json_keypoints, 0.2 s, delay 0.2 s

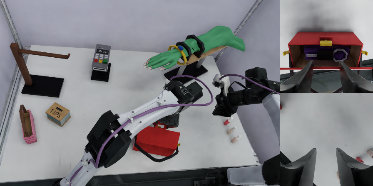R 275 -298 193, 35 44 -83, 77 -64 -1, 35. L 236 -62 147, 33 -8 -94, -22 -98 0, 46. Camera -118 200 859, 56 -21 -80, -11 -98 18
{"right": {"points": [232.3, -350.2, 291.8, 253.6, -280.1, 192.8, 296.2, -315.5, 192.3]}, "left": {"points": [196.9, -53.1, 259.9, 228.7, -94.2, 146.9, 243.1, -30.0, 146.7]}}

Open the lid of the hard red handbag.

{"right": {"points": [232.5, -350.2, 291.8, 253.9, -280.3, 192.8, 295.9, -315.3, 192.3]}, "left": {"points": [139.3, -43.2, 262.2, 210.1, -70.5, 168.6, 214.6, -50.3, 168.4]}}
